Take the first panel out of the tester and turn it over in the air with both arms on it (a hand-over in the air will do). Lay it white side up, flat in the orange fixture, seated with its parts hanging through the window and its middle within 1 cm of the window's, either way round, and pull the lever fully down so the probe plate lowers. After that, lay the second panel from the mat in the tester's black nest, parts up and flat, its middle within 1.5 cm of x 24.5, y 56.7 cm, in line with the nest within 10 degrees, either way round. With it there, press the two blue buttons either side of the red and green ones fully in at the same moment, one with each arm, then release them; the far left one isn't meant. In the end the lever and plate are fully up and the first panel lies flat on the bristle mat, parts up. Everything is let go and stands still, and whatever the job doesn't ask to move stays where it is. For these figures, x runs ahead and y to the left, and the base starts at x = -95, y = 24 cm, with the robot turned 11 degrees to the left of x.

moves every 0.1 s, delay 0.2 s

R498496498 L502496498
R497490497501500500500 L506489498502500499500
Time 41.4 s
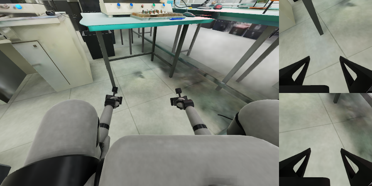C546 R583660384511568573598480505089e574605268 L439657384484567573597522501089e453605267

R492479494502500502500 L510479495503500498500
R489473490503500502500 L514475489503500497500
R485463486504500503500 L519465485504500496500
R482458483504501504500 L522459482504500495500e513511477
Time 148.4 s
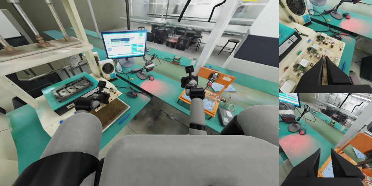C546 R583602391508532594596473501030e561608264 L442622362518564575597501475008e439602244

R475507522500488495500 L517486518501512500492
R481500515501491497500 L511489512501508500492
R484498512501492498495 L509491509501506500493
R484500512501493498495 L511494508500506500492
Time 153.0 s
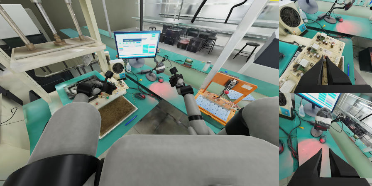C547 R564613402484535592587461529020e567604269 L453614371540563566585501448008e426593255

B510509519
B510508519
B510508519
B510508520
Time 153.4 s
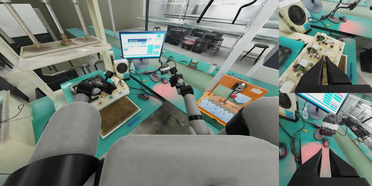C545 R565608402483535592587461530020e569599270 L453609371540563567586501449008e428587254

B510508520
B511508520
B511508519
B511508519
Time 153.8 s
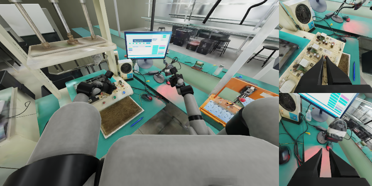C545 R563610403483535592587461530020e568601271 L452611371539563567586501449008e427590255

B510508519
B510508519
B510508520
B510508520
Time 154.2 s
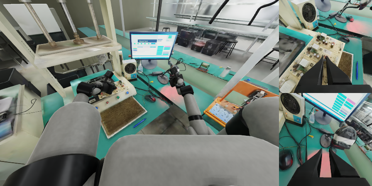C546 R567612405483535592587461531020e572603272 L456613373539563567586501449008e431591256

B511509520
B511509519
B511509519
B511508519
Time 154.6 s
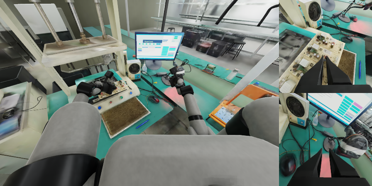C546 R563613404484535592587461530020e567604271 L451614372540563567586501448008e426593256

B510508519
B510508520
B508506514
B505504508
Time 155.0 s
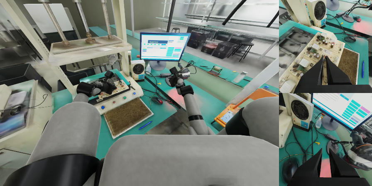C546 R565610405484535592587461530020e569600273 L454610374540563566586501448008e428589257

hold
hold
hold
hold
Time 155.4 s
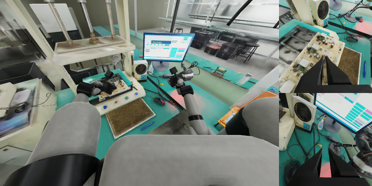C546 R565611406483535592587461531020e571602274 L455612374539563567586501449008e430591257

L496501505
L493502511499499499493
L486503521
L483500529500500499493
L487497523
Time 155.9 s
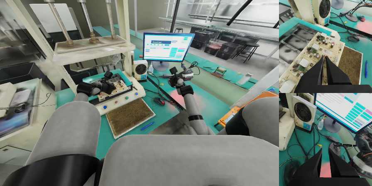C546 R565611406483535592587461531020e571602274 L452615376539564566587499450008e430590259

L489496523501500499493
L489499528
L488499523500500498493
L488495523
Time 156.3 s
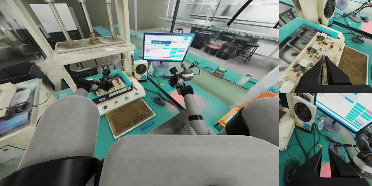C546 R565611406483535592587461531020e571602274 L446617385539565566587498450008e429586267

L490495527
L491495522
L494493519
L497495518
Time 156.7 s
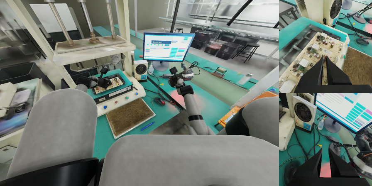C546 R565611406483535592587461531020e571602274 L439619394539565565587497451008e431581275

L494496519
L496495514
L500495512
L501497510
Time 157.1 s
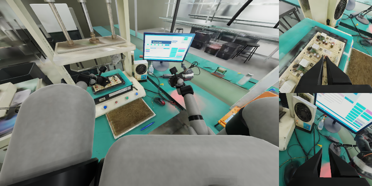C546 R565611406483535592587461531020e571602274 L435619400539565566587497451008e432578281

L501496510
L500497509
L502496507
L503497506
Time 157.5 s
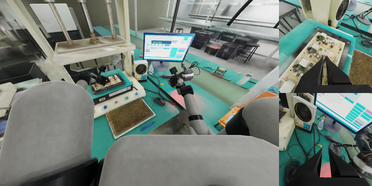C546 R565611406483535592587461531020e571602274 L434619402539564566587497451008e433576284

L502501505
L503501504
L504500502
L504499502
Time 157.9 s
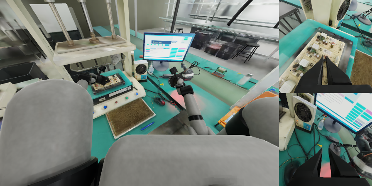C546 R565611406483535592587461531020e571602274 L433620404539564566587497451008e435575286

L504499501
L504499501
L504499501
L504499501
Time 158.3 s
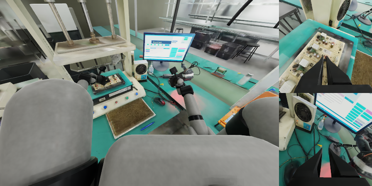C546 R565611406483535592587461531020e571602274 L433620405539564566587498451008e435575287

L504499501
L504499501
L504499501
L503499500
L503499500
L502499500
hold
L502499500
L502499500
L502499500
L502499500
hold
R494502498499500502500 L501499500500500500504
R488504497498499504500
R476507493497498508500 L500500499500500500514
R466512489495498512500 L500500499501500500508
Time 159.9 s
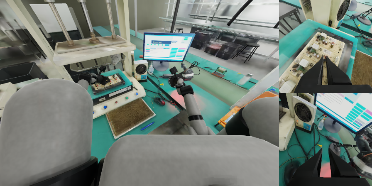C546 R565611406483535592587461531020e570602274 L433620405539564566587497451008e435575287

R469512490495498511500
R470511491495498511500 L497498497503499499505
R468510490494498512500 L495497494504498498505
R462512489494497514500 L493498492505498498500
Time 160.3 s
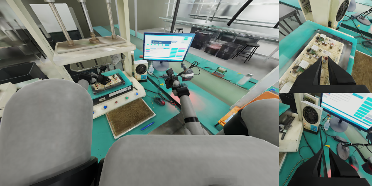C546 R556615403477537590590472534020e567603272 L434620405540563566586498450016e435575287

R462512488494497514500 L492497485505497499500
R464513488494497514500 L493496479505497499500
R463512488494497513500 L494499475504497499500
R463512488494497513500 L495505468501497500500
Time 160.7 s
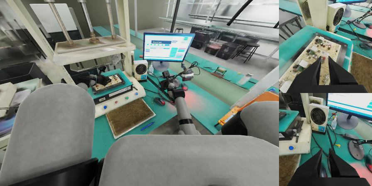C546 R543619399468539586592492538020e560605270 L436616402543555571586499449020e434580280

R463513488494497514500 L499505462500497500500
R464513488494498514500 L501505461499497501500
R465515489493498513500 L500507461499497501500
R466515491493497513500 L502507461499497501500
